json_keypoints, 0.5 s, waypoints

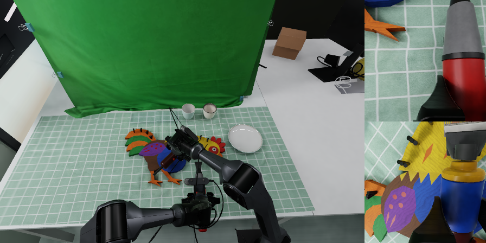R 384 15 71, 32 6 -95, -67 -69 -27, 44. L 183 -77 45, 45 -10 -89, -3 -100 9, 48. Camera -54 5 859, 62 -2 -79, -3 -100 0
{"right": {"points": [345.8, 7.9, 184.2, 405.2, 37.3, 79.2, 362.2, -6.8, 62.0]}, "left": {"points": [129.1, -65.7, 152.0, 181.7, -111.1, 48.4, 183.7, -43.5, 42.1]}}

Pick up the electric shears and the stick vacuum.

{"right": {"points": [347.3, 8.5, 162.8, 392.2, 19.7, 51.6, 378.8, 5.6, 46.6]}, "left": {"points": [128.7, -66.8, 135.6, 184.8, -87.8, 31.0, 185.7, -64.7, 29.4]}}
